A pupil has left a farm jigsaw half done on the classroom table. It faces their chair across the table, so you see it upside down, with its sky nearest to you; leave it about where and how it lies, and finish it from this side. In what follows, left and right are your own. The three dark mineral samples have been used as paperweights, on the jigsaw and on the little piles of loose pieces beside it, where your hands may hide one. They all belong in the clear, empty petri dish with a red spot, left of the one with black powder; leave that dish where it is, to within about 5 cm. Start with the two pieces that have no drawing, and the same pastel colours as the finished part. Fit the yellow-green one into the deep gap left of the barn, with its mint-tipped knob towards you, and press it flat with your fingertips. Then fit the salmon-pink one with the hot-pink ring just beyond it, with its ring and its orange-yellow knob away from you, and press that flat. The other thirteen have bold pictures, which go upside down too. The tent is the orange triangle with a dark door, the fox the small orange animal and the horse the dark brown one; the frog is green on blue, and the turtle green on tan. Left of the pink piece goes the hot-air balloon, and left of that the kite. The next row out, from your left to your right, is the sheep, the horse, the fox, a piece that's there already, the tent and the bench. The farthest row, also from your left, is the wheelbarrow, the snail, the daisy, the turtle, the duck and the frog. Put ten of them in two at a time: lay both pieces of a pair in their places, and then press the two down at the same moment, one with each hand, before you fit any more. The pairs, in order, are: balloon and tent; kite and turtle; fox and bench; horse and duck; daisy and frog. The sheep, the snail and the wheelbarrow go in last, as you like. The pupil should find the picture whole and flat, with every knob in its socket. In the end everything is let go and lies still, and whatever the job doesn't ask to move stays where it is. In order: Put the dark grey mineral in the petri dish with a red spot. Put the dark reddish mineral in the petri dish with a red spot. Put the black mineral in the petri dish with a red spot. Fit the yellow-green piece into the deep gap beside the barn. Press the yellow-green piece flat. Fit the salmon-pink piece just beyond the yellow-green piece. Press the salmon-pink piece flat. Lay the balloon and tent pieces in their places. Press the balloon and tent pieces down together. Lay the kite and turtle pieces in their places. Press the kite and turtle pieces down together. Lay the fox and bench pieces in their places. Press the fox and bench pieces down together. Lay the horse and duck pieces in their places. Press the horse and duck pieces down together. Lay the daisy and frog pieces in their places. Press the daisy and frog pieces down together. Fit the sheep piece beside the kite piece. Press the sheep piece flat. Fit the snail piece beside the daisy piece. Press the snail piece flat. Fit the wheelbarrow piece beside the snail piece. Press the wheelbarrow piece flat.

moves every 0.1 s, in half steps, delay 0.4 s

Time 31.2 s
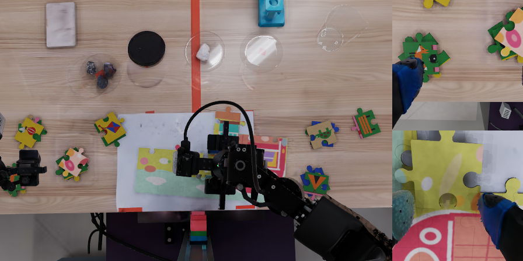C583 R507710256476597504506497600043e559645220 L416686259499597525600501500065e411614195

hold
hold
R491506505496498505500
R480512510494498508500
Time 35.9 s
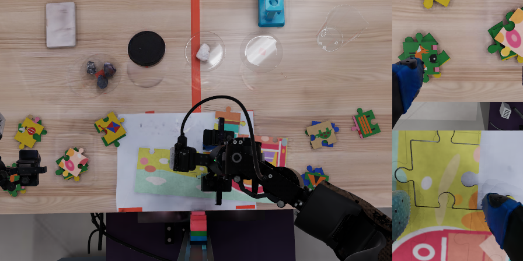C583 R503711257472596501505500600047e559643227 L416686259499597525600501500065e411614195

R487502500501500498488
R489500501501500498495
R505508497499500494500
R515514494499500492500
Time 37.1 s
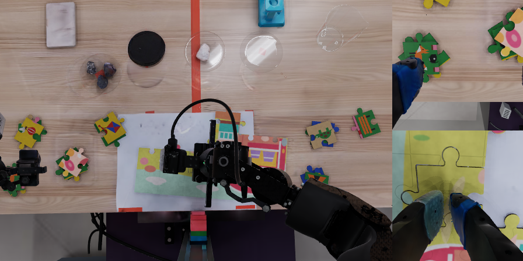C583 R500713256475597503507499600004e556643228 L416686259499597525600501500065e411614195

R511508493
R509508492
R494488498500498503500 L506506499498492499500
R479470504501498508500 L510510497498484499500
R521456499501502508508 L522518494498474499500
R569448490501506506508 L532522492498466499500
R616468482501508498516 L541530489498456496500
R622482474501506498512 L546532490500450497500
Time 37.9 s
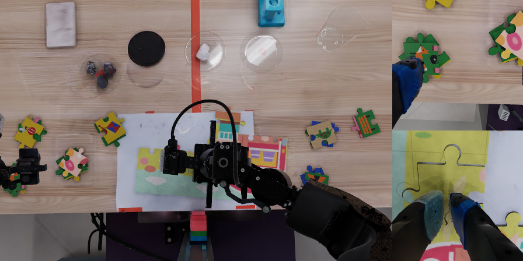C583 R500712256476597503506499600004e558643228 L416687259497597525600502504065e412615195

R623488472498506499517 L552534492499448494496
R625488474498506499512 L553534494501446493500
R627490475500506497517 L551532494501448493500e627610478
R626490472500506497512 L559536493501446488500
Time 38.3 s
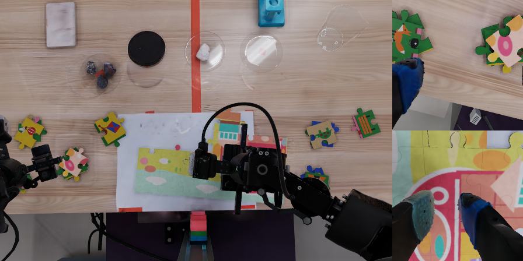C583 R517706253476597504510498599019e572636223 L419692256489597521595504532065e416622194

R619492474500506497516 L563538491502448484500
R613494479500506497511 L557536492501456486500
R591504488500506497510 L542534498500466490500
R569512496501504498506 L537534501499474492500e582520521
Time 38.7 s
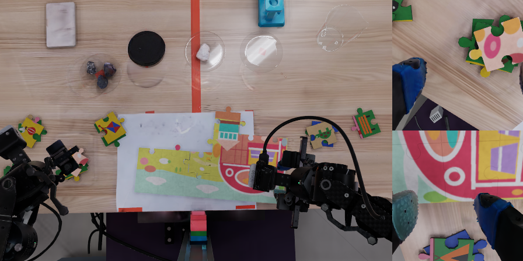C583 R544704247479598504515499599041e587621215 L425698254480597515578506562062e431637192

R530514501 L522526504499486494500
R508514503 L516520505502494494500
R493508502 L505510504
R489502504 L503504500e516502505
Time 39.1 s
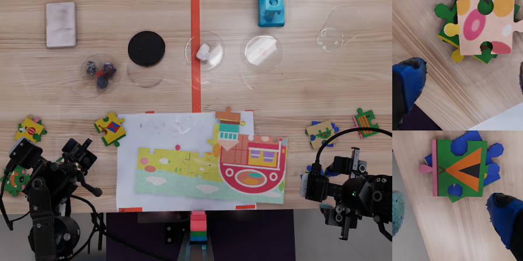C583 R565704243481598504518499598057e592610212 L433704252481598510559503581062e452646192

R492498504 Le513502506
R492498504
R492498504
R492498504
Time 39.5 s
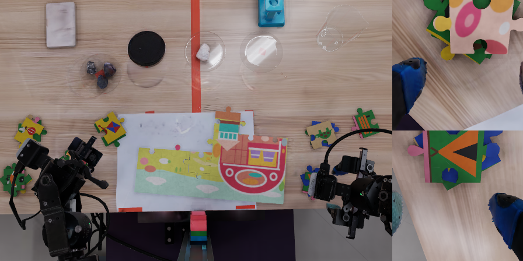C583 R569706243482598505519499598059e592610212 L435707253482598510555501584062e458648194

R493498502
R495498503
hold
hold
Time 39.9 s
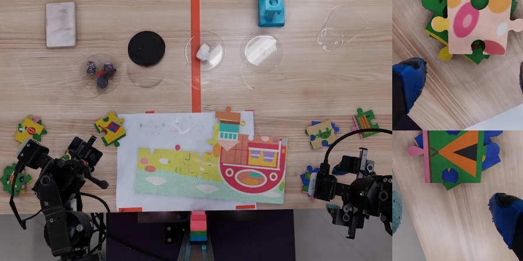C583 R569706243482598505519499598059e592610212 L435707253483598510555501584062e459648195

L502516504499502502500
L504534508
L505530509
L507518508
L502506507500502500477e513502510
L502502504500500500477e512502507
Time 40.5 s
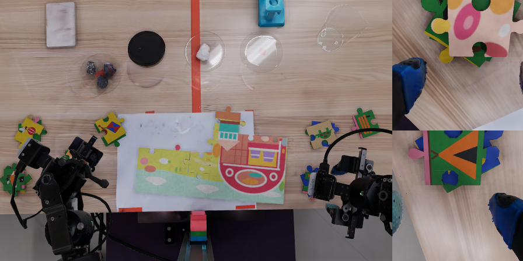C583 R568706243481598505519499598059e592610212 L435709253482598510555502583062e460648196

L503500502501498498487
L503500500501500498495
L501500498500500500495
L500500500500500500495
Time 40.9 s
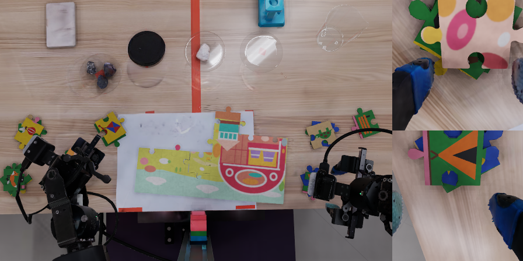C583 R568706243481598505519499598059e592610212 L435713254482598509556503583048e461649198

L500496500500512500505
L498492499500524500500
L493494492500544500500
L487496490499560502500
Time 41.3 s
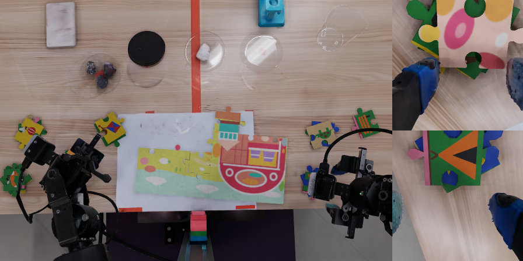C583 R568706243481598505519499598059e592610212 L435713255482598510556502583044e462649198

L481498485498570503500
L478498486499574504500
L477500487498568506500
L477500490499564504500
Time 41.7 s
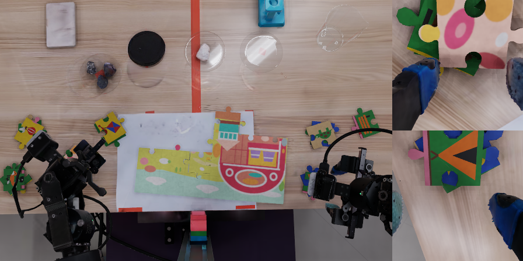C583 R568706243481598505519499598059e592610212 L436712255487598514573500568044e458648195

L481500495500554503500
L479504491498544506500
L487504494498532503500
L491502495499522502500
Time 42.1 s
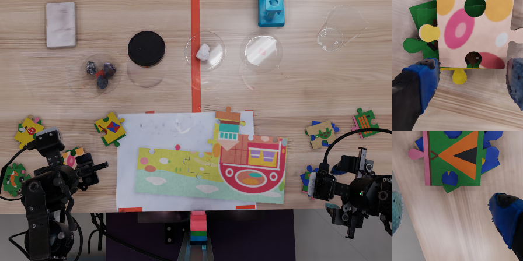C583 R568706243481598505519499598059e592610212 L435712254495598520597500525044e448645191

L492500497499510502515
L495500496499504502515
L498502496500502500509
hold
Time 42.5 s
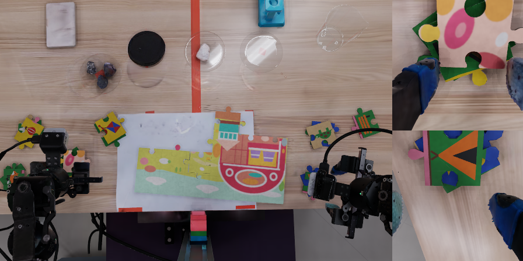C583 R568706243481598505519499598059e592610212 L433712254499598520600501497044e441643191

L498502496
hold
L498486499
L501472498
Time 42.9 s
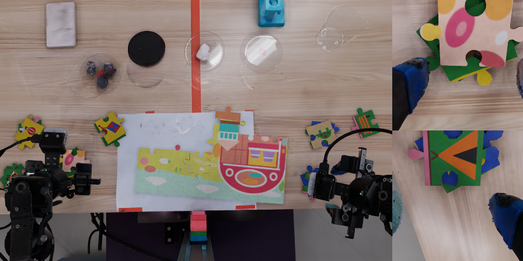C583 R568706243481598505519499598059e592610212 L432712253500598521600502494058e440642191

L497462495507500501500
L491462485513500500500
L492484484507500501500
L497504490
